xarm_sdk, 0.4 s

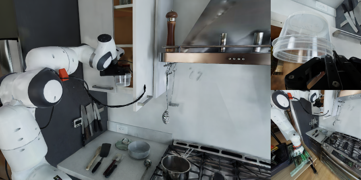R 638 153 651, 67 34 -66, -48 87 -5, 7. Camera -279 -543 823, 84 49 -23, 51 -86 0
arm.set_servo_cartesian([637.5, 152.8, 651.2, -175.9, 48.5, -148.0])
arm.set_gripper_position(64)

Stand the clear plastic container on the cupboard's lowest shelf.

arm.set_servo_cartesian([665.9, 144.4, 669.1, -175.8, 47.5, -152.0])
arm.set_gripper_position(0)
